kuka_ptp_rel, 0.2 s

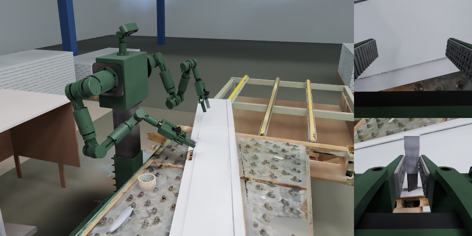R joints 107 -91 24 105 -26 -72 -116, 457 -73 147, 78 32 -54, 23 -94 -23, 19. L joints -110 -87 109 -139 -7 139 -24, 402 427 183, 31 -2 -95, 0 -100 2, 85. Camera 953 -1675 915, -32 88 -34, 94 35 0

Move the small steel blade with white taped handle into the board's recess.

R: PTP_REL {A1 -0.05, A2 1.17, A3 -5.68, A4 -2.73, A5 -6.98, A6 1.91, A7 -0.84}
R: GRIP(15.0)
